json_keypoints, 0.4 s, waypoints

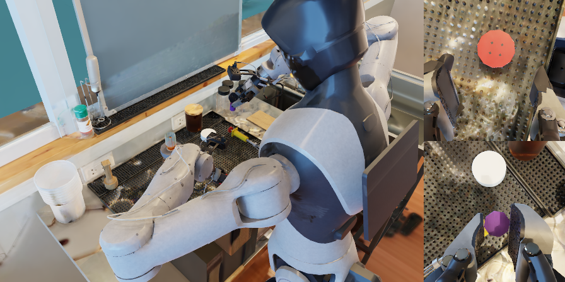R 440 -171 155, 43 57 -70, 80 -61 0, 22. L 278 78 61, 16 -62 -77, -97 -25 0, 66. Camera -282 681 903, 54 -55 -64, -71 -70 0
{"right": {"points": [388.0, -239.5, 238.9, 423.0, -158.1, 155.2, 456.4, -183.5, 155.0]}, "left": {"points": [257.9, 151.9, 153.0, 236.2, 67.0, 60.5, 319.1, 88.7, 60.8]}}

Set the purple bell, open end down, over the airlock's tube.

{"right": {"points": [388.2, -96.2, 284.0, 423.6, -17.8, 199.7, 440.8, -28.1, 199.7]}, "left": {"points": [257.9, 151.9, 152.9, 236.6, 67.2, 60.4, 318.4, 88.6, 60.7]}}
